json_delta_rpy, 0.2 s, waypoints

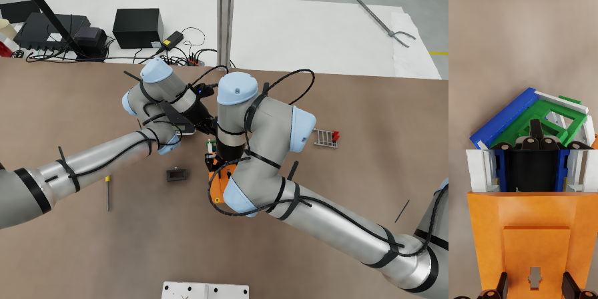R 428 -56 138, -28 -3 -96, 13 -99 -1, 58. L 583 -21 90, -21 -60 -77, -24 -73 64, 0. Camera 255 -28 725, 40 -1 -92, 4 -100 3

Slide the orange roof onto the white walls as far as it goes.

{"right": {"position": {"x": 18.5, "y": 3.7, "z": 0.8}, "rotation": {"roll": 0.1, "pitch": 0.0, "yaw": 0.0}, "grip": 0.20}}
